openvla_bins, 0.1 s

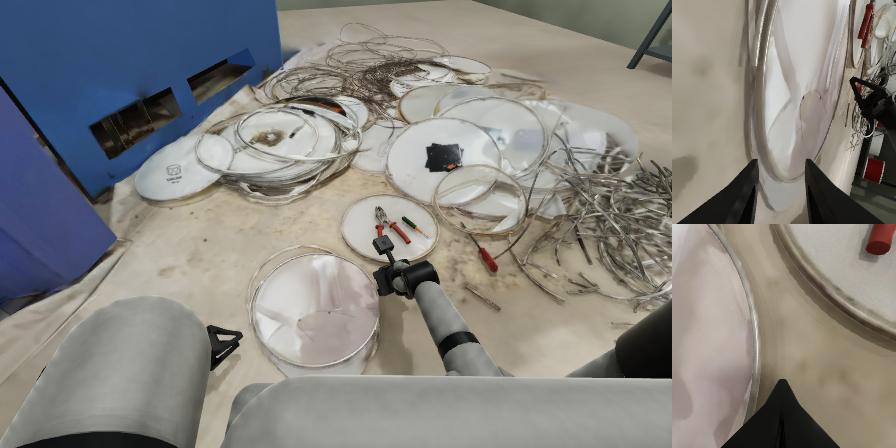R 128 153 850, -26 20 94, 90 -30 31, 0. L -232 269 697, 70 -1 71, 40 -81 -42, 28. Base. Camera 748, 0 -70 -71

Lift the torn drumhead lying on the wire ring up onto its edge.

128 128 128 128 128 128 0 128 128 128 128 128 128 84 128 128 128
